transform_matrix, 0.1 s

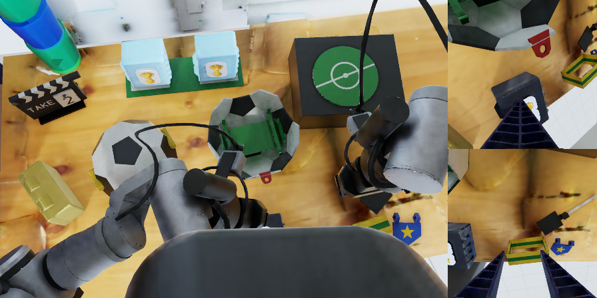R 252 -259 140, 0 -1 -100, 18 -98 1, 55. L 211 -59 87, 5 -46 -89, -18 -88 44, 0. Camera 139 2 888, 26 -1 -97, -4 -100 0
right matrix: 0.983 0.182 -0.001 0.252 0.182 -0.983 -0.009 -0.259 -0.003 0.008 -1.000 0.140; gripper: 0.055
left matrix: 0.982 -0.185 0.045 0.211 -0.144 -0.878 -0.456 -0.059 0.124 0.441 -0.889 0.087; gripper: 0.000

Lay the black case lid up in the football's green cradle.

right matrix: 0.985 0.174 -0.002 0.246 0.174 -0.985 0.000 -0.235 -0.002 -0.001 -1.000 0.132; gripper: 0.096
left matrix: 0.989 0.089 0.121 0.215 0.137 -0.864 -0.484 -0.027 0.062 0.495 -0.866 0.086
